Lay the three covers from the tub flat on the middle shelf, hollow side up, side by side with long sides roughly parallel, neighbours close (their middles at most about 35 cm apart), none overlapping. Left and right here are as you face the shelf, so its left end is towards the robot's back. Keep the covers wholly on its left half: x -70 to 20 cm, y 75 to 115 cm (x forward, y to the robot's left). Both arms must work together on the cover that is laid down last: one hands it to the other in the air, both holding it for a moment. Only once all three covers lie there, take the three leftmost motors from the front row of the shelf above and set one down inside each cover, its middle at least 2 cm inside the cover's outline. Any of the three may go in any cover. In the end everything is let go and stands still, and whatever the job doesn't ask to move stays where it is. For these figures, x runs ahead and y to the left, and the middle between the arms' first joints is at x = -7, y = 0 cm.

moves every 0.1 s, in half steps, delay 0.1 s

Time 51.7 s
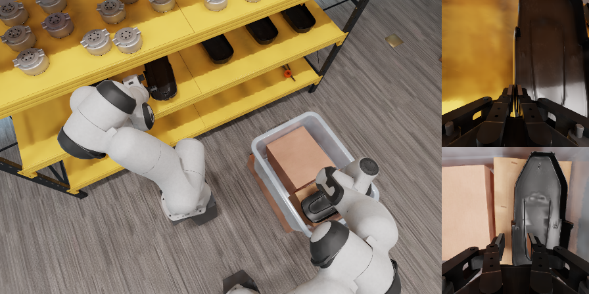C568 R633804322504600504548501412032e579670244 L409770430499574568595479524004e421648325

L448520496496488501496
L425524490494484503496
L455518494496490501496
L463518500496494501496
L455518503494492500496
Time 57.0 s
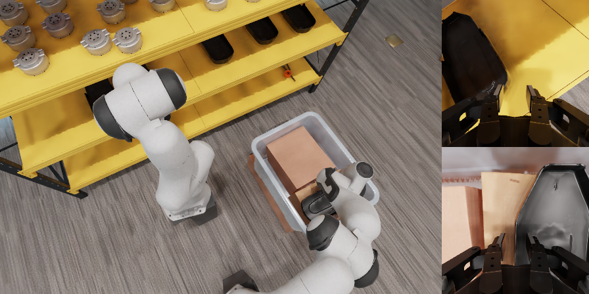C568 R645832330504600506547503412024e586700251 L426766424488583554596523487032e453634330

R499498499500500500480 L565508506493520507500
R499500499500500500489 L564508504493520507500
R500500500500500500495 L564510504493520507500
R500500500500500500495 L540506503494510506500
R500500500500500500495 L542506503496512504500
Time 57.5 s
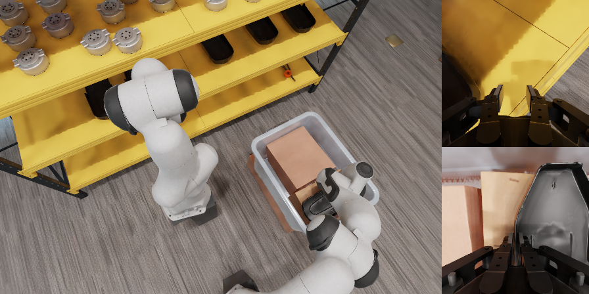C568 R645832329504600506547503412006e586700251 L443768425492586551590527467032e459634332

L548508503496518507500
L569514504494520506500
L547510502494512503500
L538506502494512503500
L545508503493518504500
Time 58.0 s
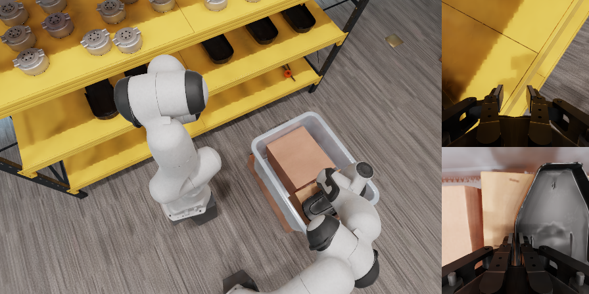C568 R645832330504600506547503412006e586700251 L457771426496588548583530453032e464634335

L575510504494522503500
L549506504497514503500
R499480501 L535508501496512501500
R497462503500502500495 L550510499494518503500
R494448500 L576510500492524503500
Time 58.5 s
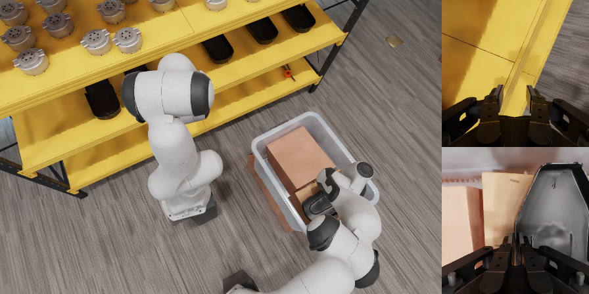C568 R645830330505600506546503412006e586699250 L470774426501590544573530438032e468634336

R494468497 L544504502496512501500
R486466503499508501495 L537502500496512501500
R477452508499514501495 L544504496494518503500
R469428514497514503495 L574506495493522501500
R477450506499508501495 L549500502496514501500
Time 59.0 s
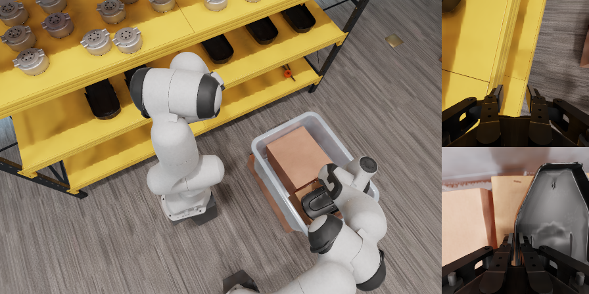C568 R642818332504600505540503408006e584689250 L486775424506592538560527425032e473634337

R476468507499512501495 L533502499494512500500
R465470513499522501495 L544502493493518501500
R450448524497524503495 L571498492492524500500
R467458515497512500495 L544496496494512500500
R473476510499514501495 L535494496494512500500
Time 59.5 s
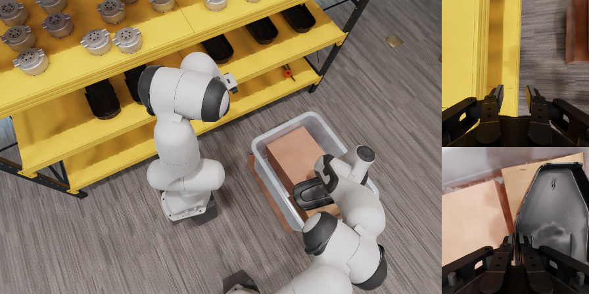C568 R633805336503600503526502403006e577679251 L500776423511594532546523414032e477634336

R465482513500526503495 L548494489493522501500
R450470524497524503495 L568492486492522500500
R443462528497524503495 L562486486493522499500
R449472525497528503495 L557486480492526500500
R458482520500522503495 L552486482490522499500
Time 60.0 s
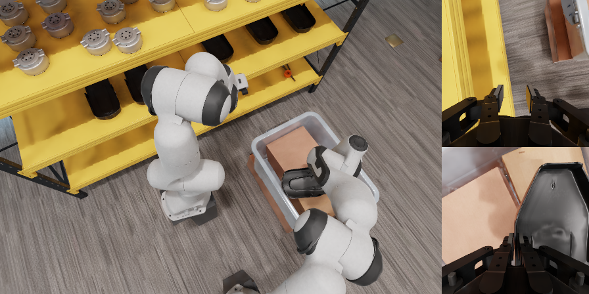C568 R622799341501600501504501400006e571674253 L514775419516596523527518406032e479634334

R453482524499522501495 L552482482492520497500
R446480528499528504495 L554480478492524497500
R452484525497524503495 L550482476492522497500
R452486528500522503495 L542478477492520497500
R452486531500526503495 L541478476490524496500
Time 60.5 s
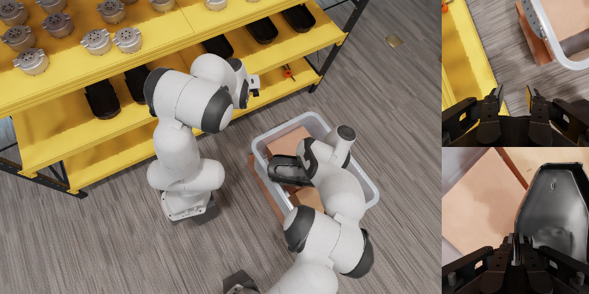C568 R608795348499600500482500402006e564671256 L527771413522597512507511401032e480633331

R450486530500524503495 L542478475490522496500
R449486534499522501495 L538476473492520494500
R450490538500524503495 L531480472492520494500
R448492541499524504495 L534478469492520491500
R449496548500520503495 L531478469490522490500
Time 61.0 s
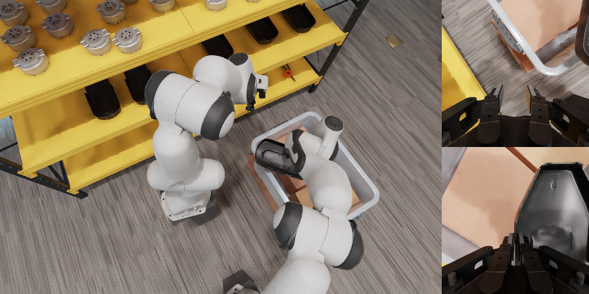C568 R595792357496600501460499408006e559672260 L537766406527596499486503401032e481632327

R459496547500514503495 L526482469490522490500
R467498544501510501495 L520484475492518491500
R483498525499506501495 L514488486496510496500
R494498508 L513492479494512494500
L513494473493518490500
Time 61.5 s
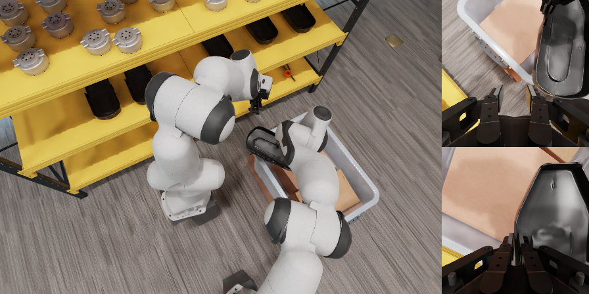C568 R586791366495600501451498413006e555676264 L543763400532594488470498405032e481632325

L514492475492516489500
L510492484494512494500
L507496484496510496500
L506500486494510494500
L504502487494508492500
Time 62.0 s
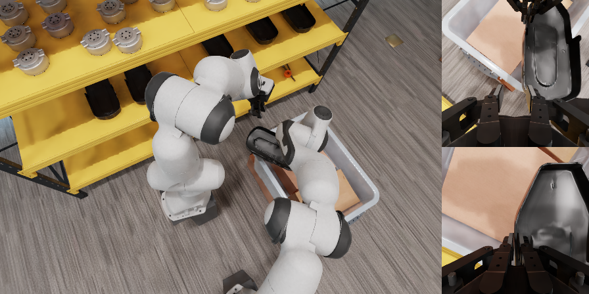C568 R586791366495600501451498413006e555676264 L545762394536591478457495410032e481632325

L506502489496508493500
L507500487494510494500
L504498490496506496500
L503498500
hold
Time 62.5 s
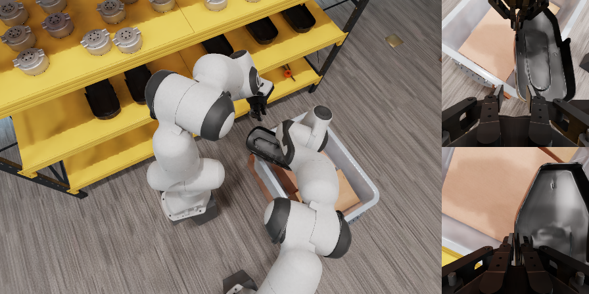C568 R586791366495600501451498413006e555676264 L546763391539588472451494413032e481632327

hold
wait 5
L509522489501498501500
L517544477501494501500
L524564470503494500500
L524558479
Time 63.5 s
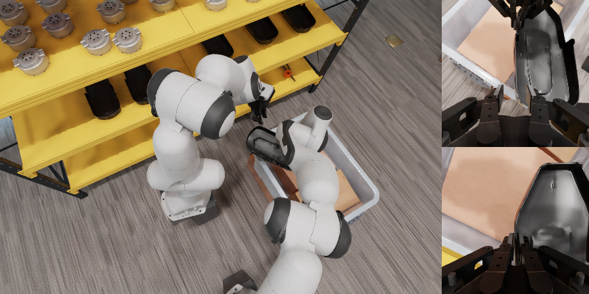C568 R586791366495600501451498413006e555676264 L548769388539588474453495412032e482633329

L520544486501496499500
L511522494
L508518494
L508520494
L513526493
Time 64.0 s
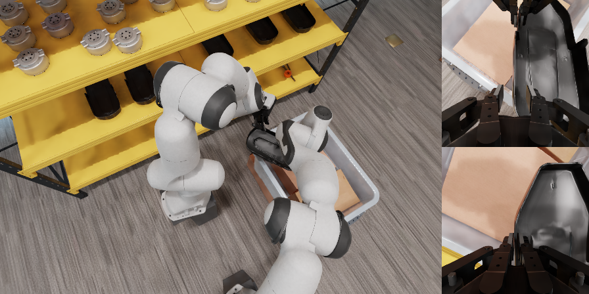C568 R586791366495600501451498413006e555676264 L552777385540588476455495411032e483635337

L511522494
L508514497
L507512496
L508514497
L508514497
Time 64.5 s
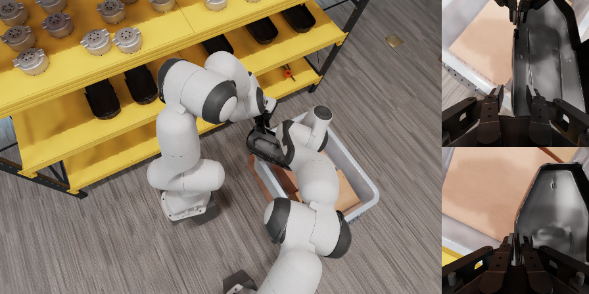C568 R586791366495600501451498413006e555676264 L554782384540588476455495411032e484638341

L508514497
L504508499
L503502500
L503498500500500500468
L503500500500500500468
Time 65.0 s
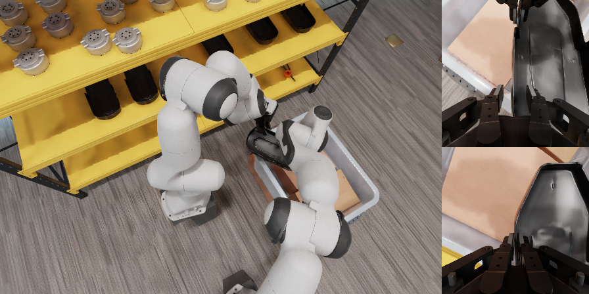C568 R586791366495600501451498413006e555676264 L555784383540588476455496411031e484639344

L503500500500500500470
L500500500500500500480
L500500500500500500490
L500500497500500500495
L499500499500500500495
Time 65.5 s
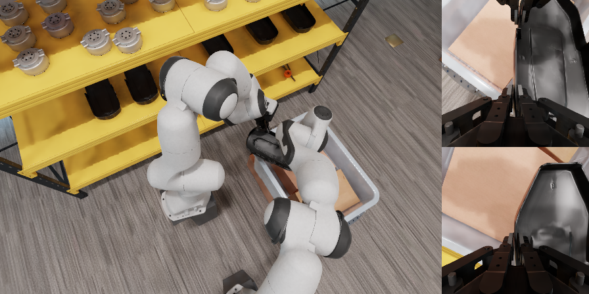C568 R586791366495600501451498413006e555676264 L555784384540589476456496411005e484639344

L499502499500500500495
hold
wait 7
R501500501501500499527
R501500501501500499527
R500500500500500500525
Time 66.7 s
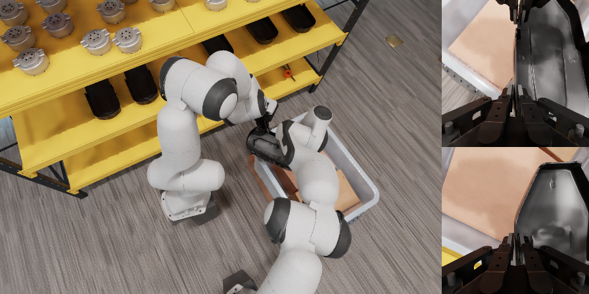C568 R586791367495600501450499413012e555676264 L555784383540589476456496410005e484639344

R497502494499498501517 L503496503
R497502497499500501508 L506494506
L503496503
hold
hold
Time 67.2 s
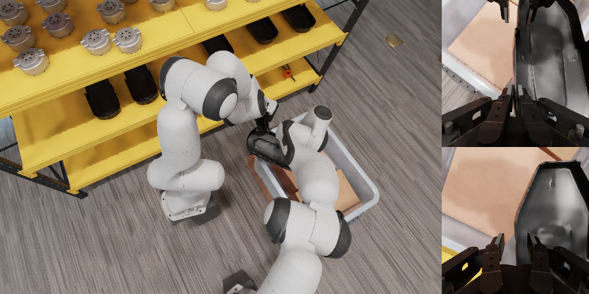C568 R586791366495600501450498413032e555675264 L555784383540589476455496411005e484639344

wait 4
R503470497
R504440493
R504438490
R501446482 L494496528503494500495
R506454477 L490490555507488499495
R507436473 L487488572510484499495
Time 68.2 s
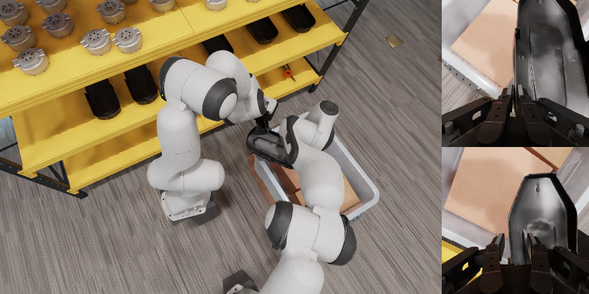C568 R587779364495600501450498413032e554669260 L554783387541589479458497409005e484639344

R503452480 L493496538504492499495
R501466476 L506490537504488499495
R506468469 L511480554506480500495
R511444458 L513470572510476499495
R507454467 L506482540506488500495
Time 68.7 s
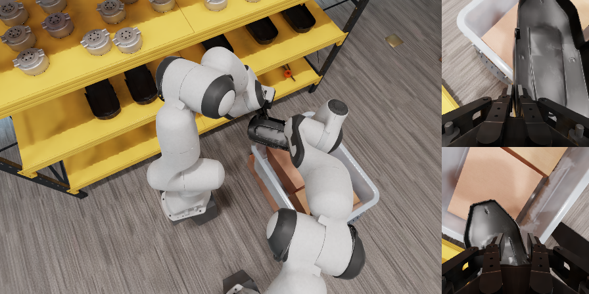C568 R589766358495600501450498413032e553659253 L554779401544589491473503404005e482639345

R501470465499500499500 L504484535506486500495
R506474458 L507478547506478500495
R514452443500502497500 L511468562508474500495
R510462462 L508484534504486499495e514500494
R506478463 L504488530503486500495
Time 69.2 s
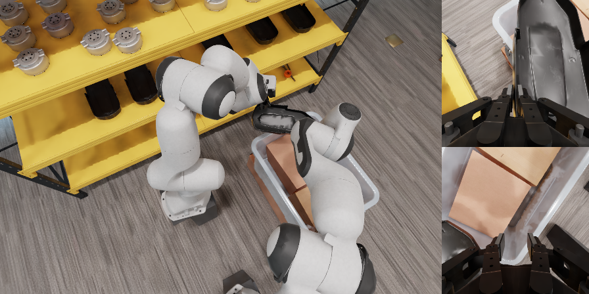C568 R591755347496600501449498414032e550649243 L556772414545589503490509401005e483639344

R506482455 L504482538504480499495
R513462436 L506470554508476500495
R509468458 L501484530503486500495
R504480462501502499500 L499490524503486500495
R507486453 L497484534504478499495
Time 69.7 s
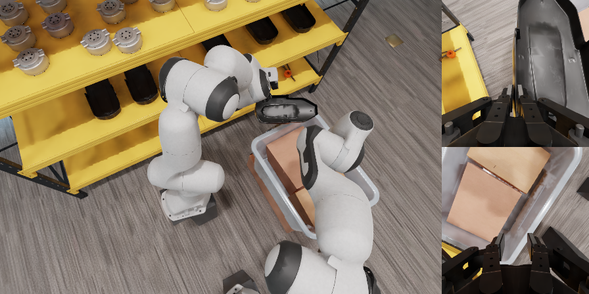C568 R593748336496600501449499414032e547641234 L556768422545589513506511401005e485638343

R513470431 L498476547507474499495
R507474453 L503488523503486500495
R506484460500500500511 L496490521503486500495
R509488452499502499511 L489488528501478499495
R514476429500502497508 L489480537506474497495
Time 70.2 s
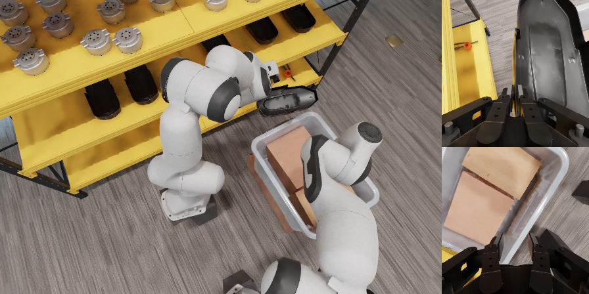C568 R596743324496600501448499414039e544637225 L555764430542587524525514404005e486638342

R507480453 L497488520503486500495
R504488459500500500509 L490492516503486500495
R510490451500502500509 L483490520503478497495
R516478428500502500506 L476484527506474497495
R506482452 L490492513503486500495
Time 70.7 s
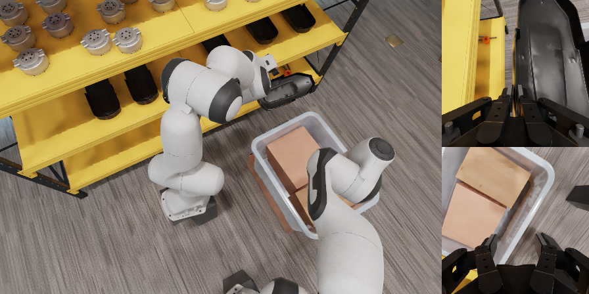C568 R599738309497600501447499415052e540633216 L552760436539586534544515411005e487638342

R502490459500500500509 L487494510503486500495
R507494451499500499509 L476492515503478497495
R514484426500502497508 L466488520506474497495
R509484452 L483492508503486500495
R506490458500500500509 L483494506501486499495
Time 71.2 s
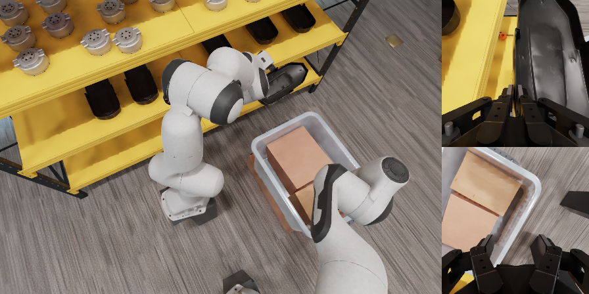C568 R601734295498600501447500415061e534630205 L546757440534584542559516421005e487638340

R510494448499500499509 L470494507501478496495
R516486425500502497507 L458490511506474497495
R506488452 L477494503503486500495
R504492459500500500509 L480496500501486499495
R510494448499500499509 L465494504501478496495
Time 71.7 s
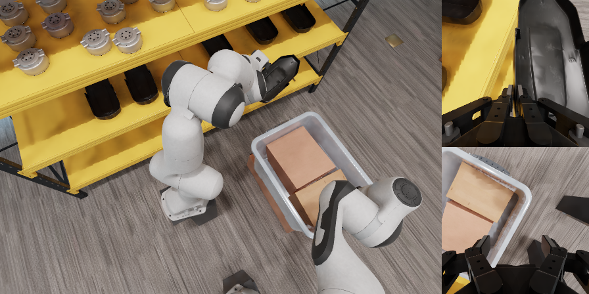C568 R603731283499600501446500416071e529629196 L540756441528583549572515432005e488637338

R517488424499502499506 L446494506506474497495
R506490452 L473496499504486499495
R503494460500500500506 L475496497503486497495
R510496448499500499506 L459496498501480496495
R516490422500502497506 L441494497504476496495
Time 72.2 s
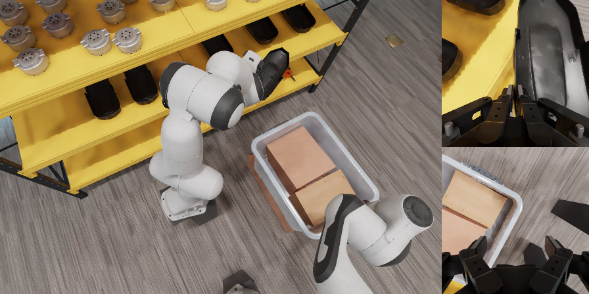C568 R606729269499600500446500416082e524629190 L530755442522581555584513447005e487636336

R507490451 L469496494503486497495
R503494460 L465496493503484497495
R509496449 L446496491503474494495
R511494438 L438496489504476499495
R504494465 L441498486503478497495
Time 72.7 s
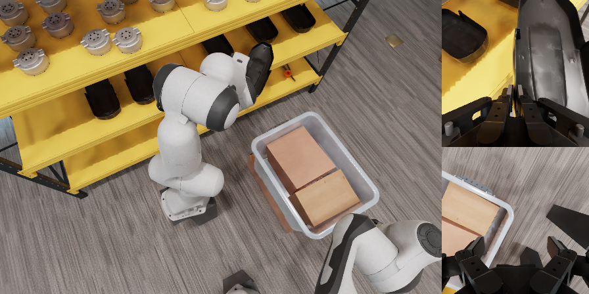C568 R609727254500600501445500416085e519630184 L517754440513579560593511465005e484635334

R497500497 L443498489503476494495
R499504504 L431498487504476496495
L432500486504476496495
L438498486503478494495
L436500484501478496495
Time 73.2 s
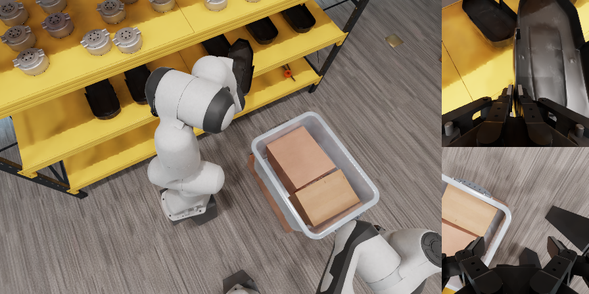C568 R609727252500600501445501416085e517630182 L499754436503578563599506488005e481633331

L456498490501486499495
L456500493503486497495
L446504491503482494495
L424504489503480497495
L449502491501486499495
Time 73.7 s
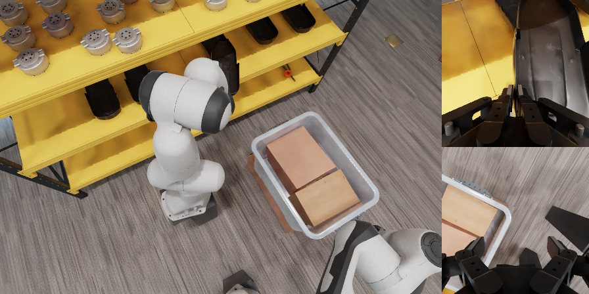C568 R609727252500600501445501416085e517630182 L484755433495577563600502505005e478632329

L459502496501486496495
L445506496501482496495
L424510494501482496495
L451506498503488497495
L458510503500490497495
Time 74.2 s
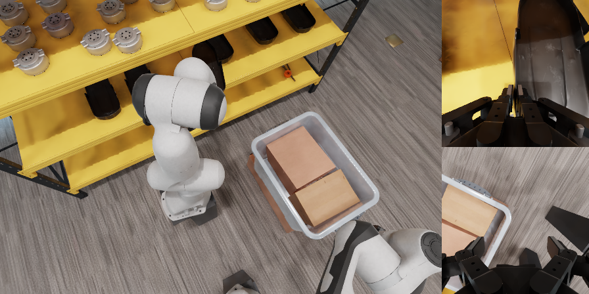C568 R609727252500600501445501416085e517630182 L468757431488578562598498521005e475632330

L446514506500486497495
L428518510501484496495
L450512510503490497495
L458516514500492497495
L455522520500490497495
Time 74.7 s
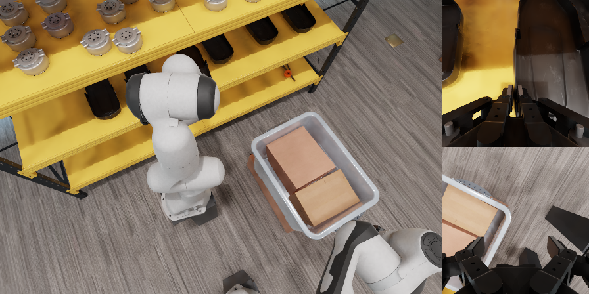C568 R609727252500600501445501416085e517630182 L455760432484578560594495533005e470633334

L433528527500488497495
L453520521500492497495
L466520525500494497495
L463526531501494496495
L446538537500494497495
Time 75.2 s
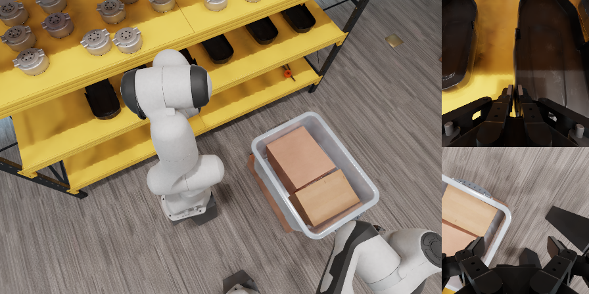C568 R609727252500600501445501416085e517630182 L443766437481580558591492541005e466637342

L459530530e483524542
L479520527501498499495e497520531
L490518527
L477522525
L477518523500498500495
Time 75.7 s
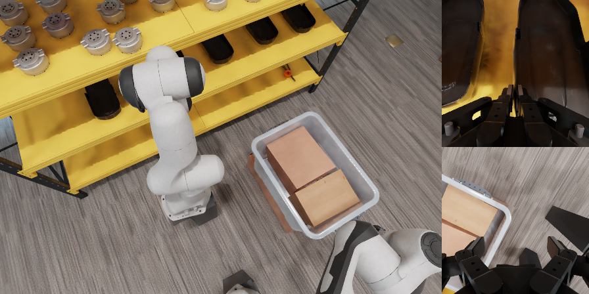C568 R609727252500600501445501416085e517630182 L434773443481580557589490544005e461642351

L489512517
L494510514
L491510511
L491508511
L491508511
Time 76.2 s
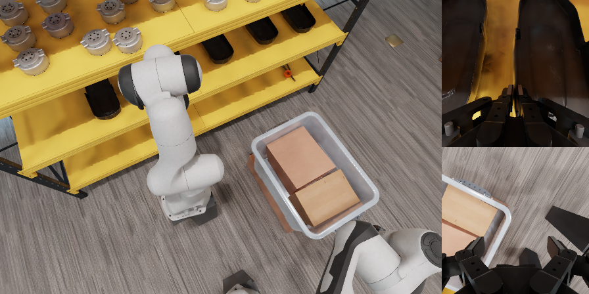C568 R609727252500600501445501416085e517630182 L430776446480581556588490545005e459646355

L493508513
L493508510
L499502507
L501500504
hold
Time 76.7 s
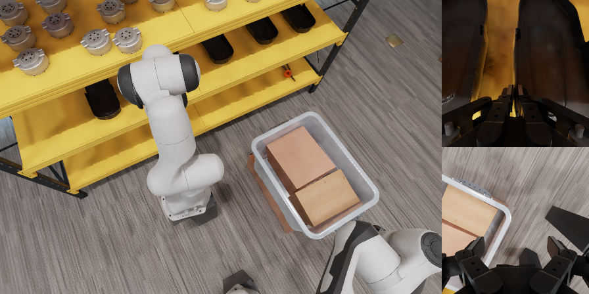C568 R609727252500600501445501416085e517630182 L429778448480580556589490545005e457647357

hold
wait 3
L497510506
L493516510
L491518511
L491512508499498499495
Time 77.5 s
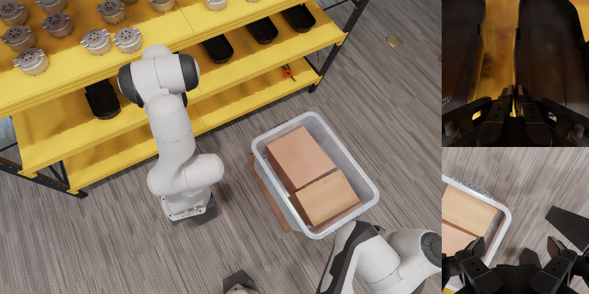C568 R609727252500600501445501416085e517630182 L429780449480580556589490545005e457649359

L494510506
L496510507
L493514507
L494510506
L496504501
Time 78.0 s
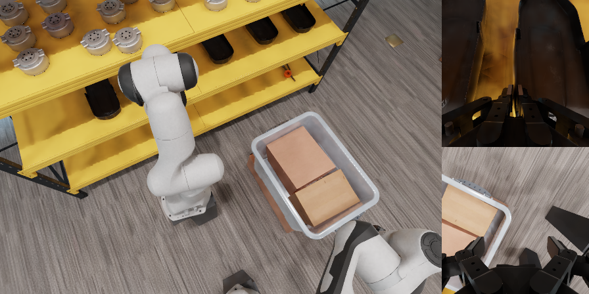C568 R609727252500600501445501416085e517630182 L427783451480581556588490546005e456651361

hold
L499502499500500500527
L499502499500500500527
L500502497500500500525
L501502499500500500516
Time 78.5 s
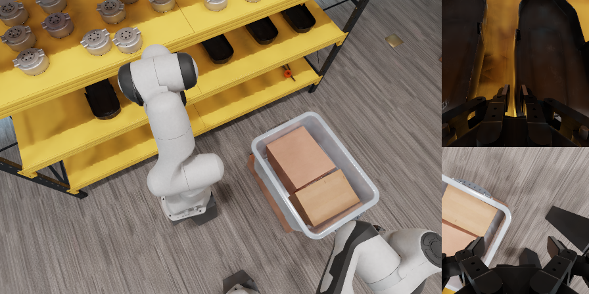C568 R609727252500600501445501416085e517630182 L427783451480581556588490546020e455651362

L501500499500500500508
hold
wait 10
L511474477501502501500
L523448455501504501500
L540430427503506500500
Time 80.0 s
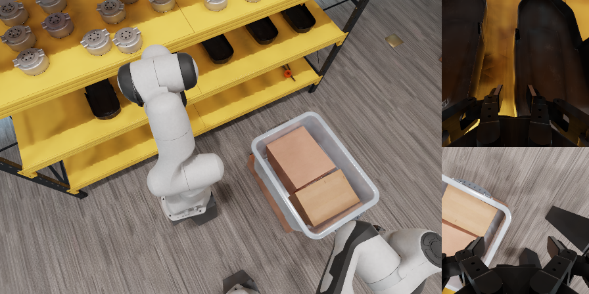C568 R609727252500600501445501416085e517630182 L428780449480580557589490545033e456649359

L547434420501506499500
L544454431
L538464445500504500500
L538470453
L524480468
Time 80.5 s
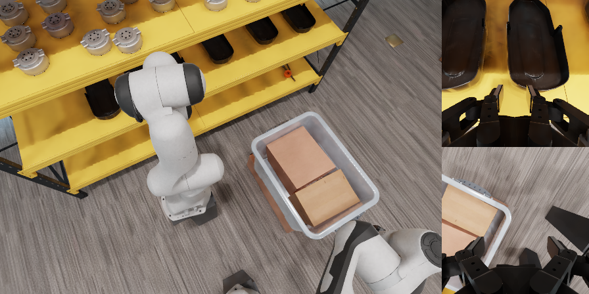C568 R609727252500600501445501416085e517630182 L439766432483579559591489541033e463636338

L533466453496502499500
L544450439496502499500
L543420424493500499505
L528410429492498500505
L499402450490494499506
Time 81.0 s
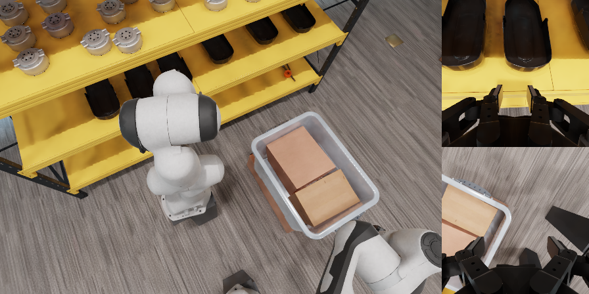C568 R609727252500600501445501416085e517630182 L448752417483581556591490541036e475630312

L482398459490492501500
L465402462492490503505e618560377
L460404469494490503500e601564414
L455406472497492503505
L451406467500492503500
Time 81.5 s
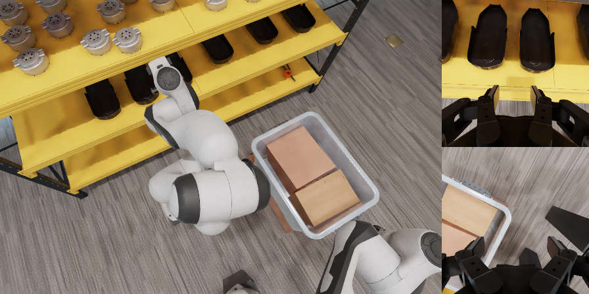C568 R609727252500600501445501416085e517630182 L441726407478583550587494548044e501642277

L448408465501490504500
L448410462501490504500
L446410460500492506500
L444410457501492504500
L444412455503492506500
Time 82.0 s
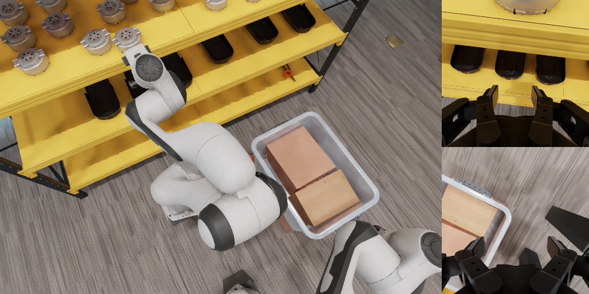C568 R609727252500600501445501416085e517630182 L427701397470581550583497555046e514652269

L444414455504492507500
L445414453506492508500
L444416452507492507500
L441416452507492507500
L441418452506494508500
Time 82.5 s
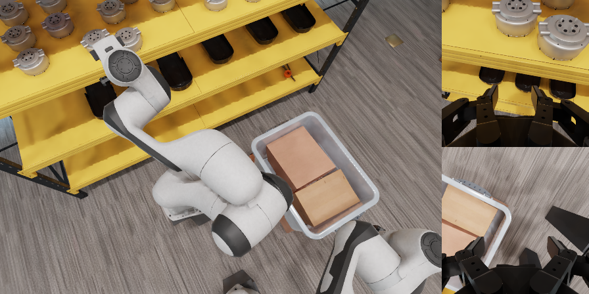C568 R609727252500600501445501416085e517630182 L412678385460575553579499561046e519656270

L442422459506494508500
L444430466507492507500
L466462483504496504500
L489490494
L500506500
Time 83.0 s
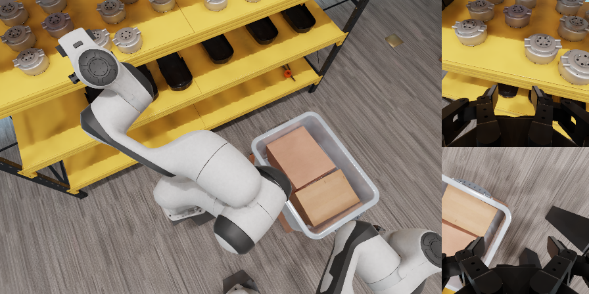C568 R609727252500600501445501416085e517630182 L401663377453569555576500565046e519655272

hold
hold
hold
hold
hold
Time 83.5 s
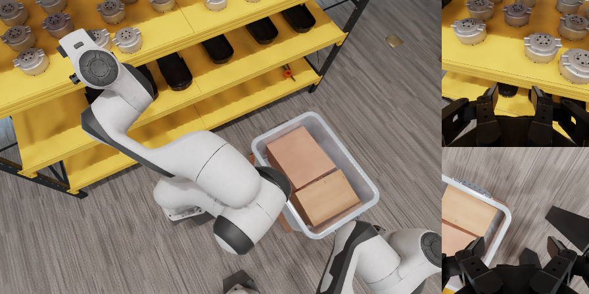C568 R609727252500600501445501416085e517630182 L400663377453569555576500565046e518654272

hold
L508500528499500499500
L515502558497500497500
L513502561
L508504557499500499500
L513506555
L521508572497502500500
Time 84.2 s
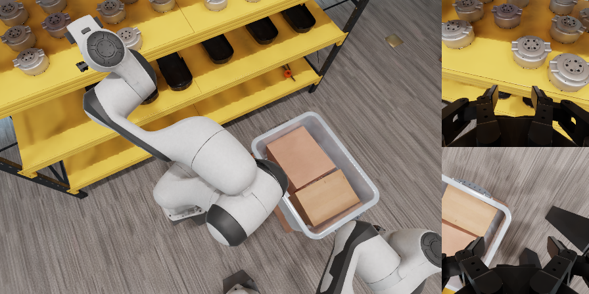C568 R609727252500600501445501416085e517630182 L404664389454571554576500565046e515649276

L511506548
L507504544
L510504552500502497500
L517510576
L507506550
